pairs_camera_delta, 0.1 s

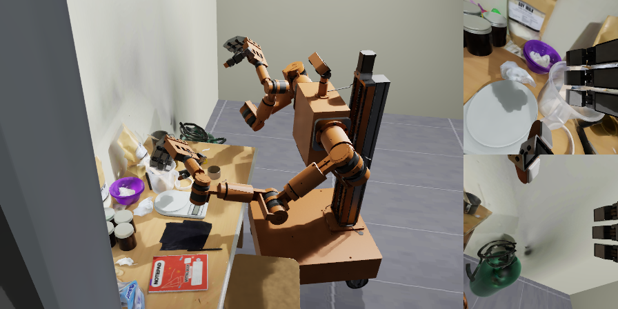R -10 -484 2135, -77 56 32, -23 21 -95, 114, tips -129 -30 147, -227 -162 111, -203 -195 109, -175 -220 96. L -258 88 1823, -33 91 25, -92 -37 12, 59, tips -134 56 131, -153 125 129, -128 151 129, -102 175 117. Camera 1223, 0 -83 -56

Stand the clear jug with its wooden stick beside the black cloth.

R: rotation rx=+0.0 ry=+0.0 rz=+0.0 index index_x=+0 index_y=+0 index_z=+0 middle middle_x=+0 middle_y=+0 middle_z=+0 ring ring_x=+0 ring_y=+0 ring_z=+0 | L: position x=-1 y=+6 z=+5 rotation rx=+0.2 ry=+0.0 rz=+0.0 grip=-1 index index_x=+0 index_y=+0 index_z=+0 middle middle_x=+0 middle_y=+0 middle_z=+0 ring ring_x=+1 ring_y=-1 ring_z=+0
